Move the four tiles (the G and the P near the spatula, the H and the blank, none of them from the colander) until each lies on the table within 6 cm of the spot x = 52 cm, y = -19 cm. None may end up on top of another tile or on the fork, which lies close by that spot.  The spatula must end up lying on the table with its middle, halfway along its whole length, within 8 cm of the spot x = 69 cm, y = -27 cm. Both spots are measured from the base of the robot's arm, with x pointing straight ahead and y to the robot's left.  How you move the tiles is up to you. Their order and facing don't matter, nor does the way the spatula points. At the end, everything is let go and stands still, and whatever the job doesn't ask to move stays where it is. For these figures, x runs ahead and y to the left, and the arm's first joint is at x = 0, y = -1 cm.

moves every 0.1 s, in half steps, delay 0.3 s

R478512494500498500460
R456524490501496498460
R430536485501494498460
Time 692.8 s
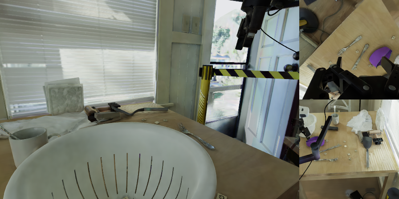C513 R571490380485599504473500404087e681404317

R412546481499494497467
R405548482499496497476
R399546484499496497486
R396544486499496497495
R396544486499496497500
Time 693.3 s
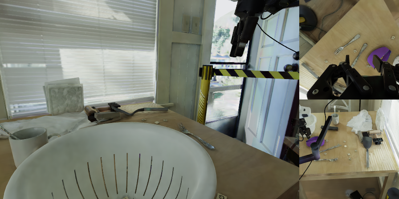C513 R565495378486599504477500403056e677402320

R413534492
R413536492499498497500
R411536491499498497500
R402540487499496497500
R417532489
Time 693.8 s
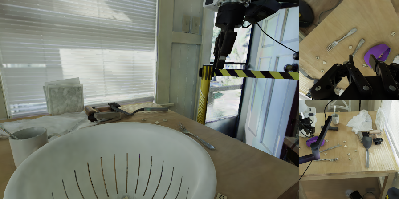C513 R550504374488599503482500402042e659397327

R415538489499496497500
R412542490499496497500
R405546486499496497500
R417538489
R415542489498496499500
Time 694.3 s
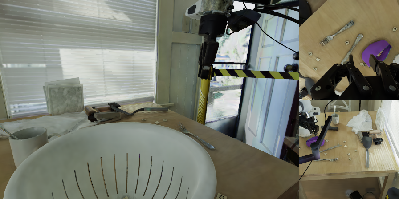C513 R537511371491600502486501401042e644397331

R410544489498494499500
R405548486498492499500
R418538490500494500500
R417544489500492500500
R414548490500492500500
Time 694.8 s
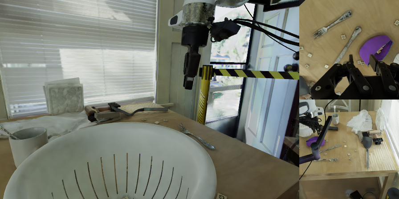C513 R525519368493600501490501401042e629399333

R407552487498490499500
R419544489498492499500
R417548489498490499500
R417552489498490499500
R411556487498488499500
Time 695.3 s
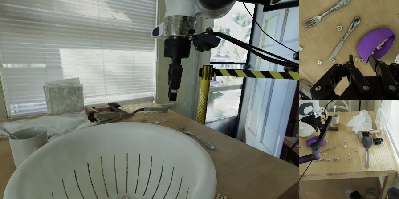C513 R513528366496600501494501400042e615404335

R424546488498490499500
R424552488498490499500
R423556490499490497500
R424556488499490497500
R432552490499492497500
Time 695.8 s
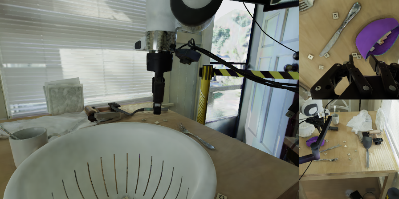C513 R502537363498600501499501400042e602412336

R442546492497492496500
R452538495497492496500
R460530497497494496500
R466522497498494499500
R470518497
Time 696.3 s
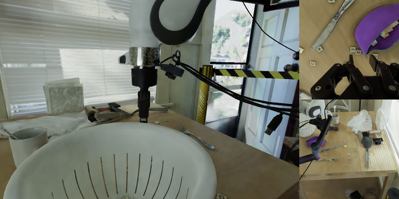C513 R492548361499600501504501400042e592420337

R478510496
R479508497
R479508497498496499500
R479510497
R479512497
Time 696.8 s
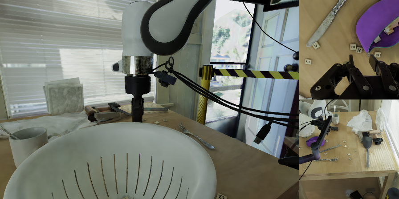C513 R488552361499600501505501400042e588425338

R484510497
R486504496
R488500497
R490496498
R492496498
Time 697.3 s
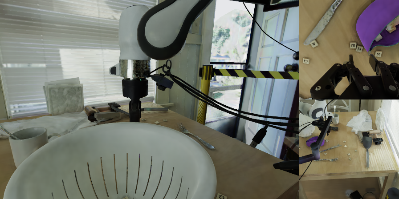C513 R486555360500600501506501400042e586427338

R492496498
R495496497
R495498497
hold
hold
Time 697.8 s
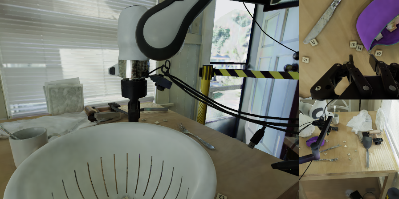C513 R485555360499600501507501400042e585428338

hold
hold
hold
hold
hold
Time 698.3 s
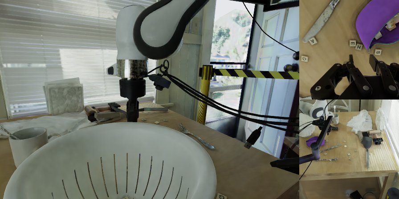C513 R485555360500600500507500400042e585428338

R494510499500512500485
R487520500500524500485
R482534500501538498489
R479544501501550498500
R484554501503540499500
R488556503503528499500
R489548506504518500500
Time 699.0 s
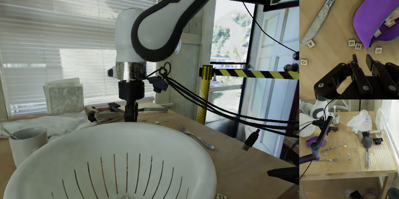C513 R484557359500600499497499400027e583430338

R488542507504512502500
R488536507505510504500
R488526507505508504500
R488522507505508504500
R488520507504508506500
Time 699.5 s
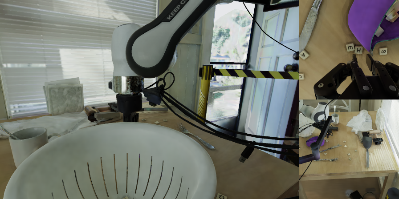C513 R483566359503600498485499401027e579436337

R488518507504508506500
R490518506504506506500
R493514506505506504500
R495512506505506504500
R497508505505506504500
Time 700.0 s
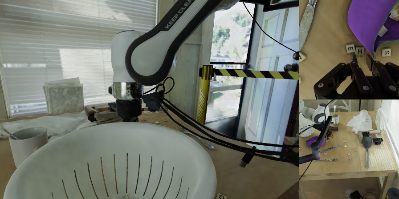C513 R483569359502600498485499401027e578438337

R500506504505506504500
R500504504505506504500
R500504504505506504500
R499504506505506504500
R499504506505506504500
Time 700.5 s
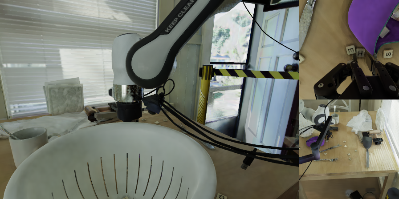C513 R483571359502600498485499401027e578439337

R502504505503506504500
R504502502
R504500502
R504496502
R502496501
R502496501
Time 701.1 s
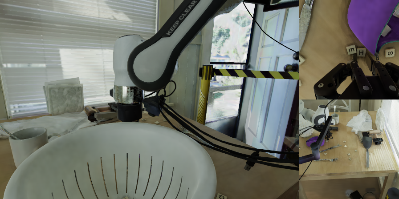C513 R483572359500600499482499402027e578439337

R503496499
R503496499
R503496499
R504494500
R506494501
R506494501
R504496500
R502498501500500500472
R502498501500500500472
R500500500500500500475
